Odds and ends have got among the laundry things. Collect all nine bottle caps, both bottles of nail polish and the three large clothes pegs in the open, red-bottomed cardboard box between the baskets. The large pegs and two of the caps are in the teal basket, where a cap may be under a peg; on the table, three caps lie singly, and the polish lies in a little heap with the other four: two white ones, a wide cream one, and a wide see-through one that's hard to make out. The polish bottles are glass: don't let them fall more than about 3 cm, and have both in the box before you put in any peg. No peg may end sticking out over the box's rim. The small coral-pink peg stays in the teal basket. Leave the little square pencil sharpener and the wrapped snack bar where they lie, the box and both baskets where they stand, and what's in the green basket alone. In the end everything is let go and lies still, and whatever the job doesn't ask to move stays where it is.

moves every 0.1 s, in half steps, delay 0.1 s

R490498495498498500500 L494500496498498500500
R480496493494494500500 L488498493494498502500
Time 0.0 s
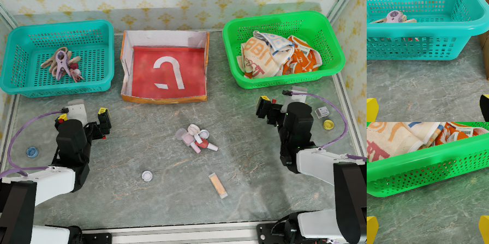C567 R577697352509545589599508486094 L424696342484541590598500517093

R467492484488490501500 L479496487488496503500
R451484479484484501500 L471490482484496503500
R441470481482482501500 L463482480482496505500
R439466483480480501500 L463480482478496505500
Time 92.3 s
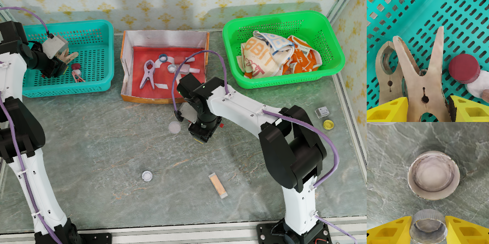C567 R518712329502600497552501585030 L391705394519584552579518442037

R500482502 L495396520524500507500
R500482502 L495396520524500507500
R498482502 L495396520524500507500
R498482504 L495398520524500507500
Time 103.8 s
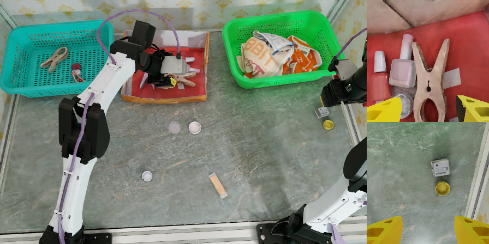C567 R611683342501600509599498513048 L493699380560577523498530405050

R533558480482512505500 L522368507521500477500
R527552481484510503500 L520396503515500481500
R527550483486510503500 L516392503511498481500
R527552483486510503500 L516380505509498482500
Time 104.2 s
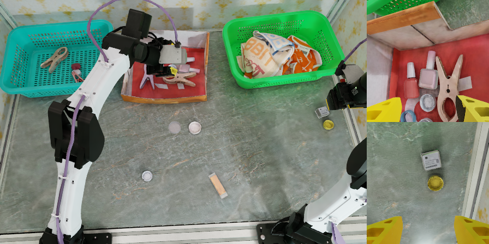C567 R616686340501600506600499507048 L494686382563572530500538408050

R525552485486508503500 L514378503509498482500
R521558487486508503500 L490388501505492484500
R517560489486506505500 L464428494493488488500
R513562491486504505500 L450436491489486489500
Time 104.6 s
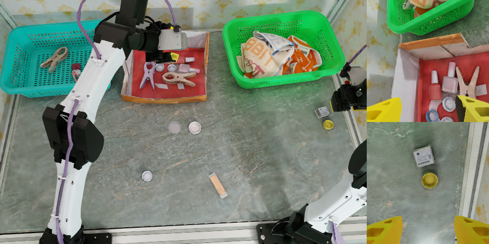C567 R619686339501600505600499504048 L495671385566565537504546411050

R512566493488504503500 L430426500493480488500
R508566492488504503500 L418426503497478486500
R508566494490502503500 L414434501497476486500
R510560499490502503500 L436444496499482486500
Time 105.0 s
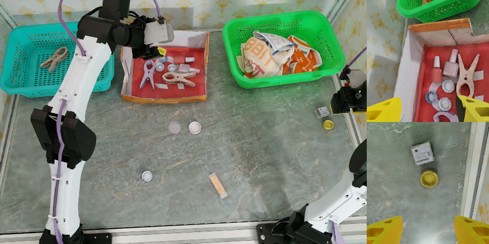C567 R619689338500600503600500503048 L483666385562567540515540410050

R510562499492502502500 L440454503501482486500
R510564499492502502500 L437460509501482486500
R510564499492502502500 L427462514501478486500
R510558499492502502500 L439456517503482488500
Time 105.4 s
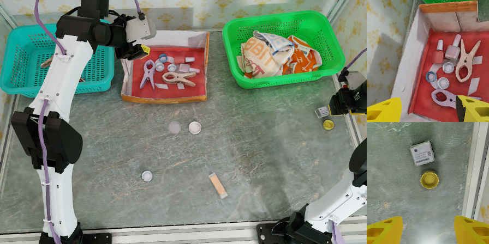C567 R619691338500600503600500503048 L471665385559568544526535410050

R510554499492502502500 L435458514503480488505
R510554497492502502500 L435458512503480488505
R508552496490502501500 L425460512501476488500
R508552496490502503500 L437462509503480490500
